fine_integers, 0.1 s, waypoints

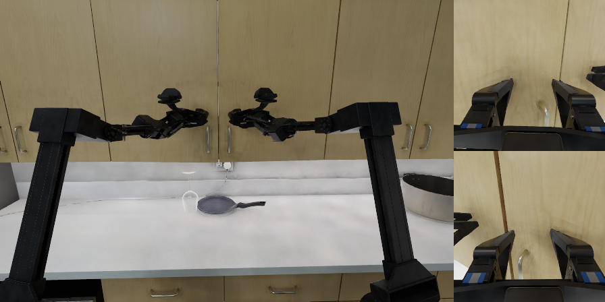R 642 -89 529, 89 43 14, 43 -90 -1, 53. L 644 52 533, 86 -48 16, -49 -87 1, 57. Camera -286 13 627, 96 -7 -25, -7 -100 0
64232,-8902,52876,-18236,-4039,-20890,5272,64353,5163,53317,17546,-4480,20658,5735

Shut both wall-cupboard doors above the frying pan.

64245,-8899,52836,-18193,-4067,-20899,5330,64364,5160,53083,17589,-4525,20555,5724
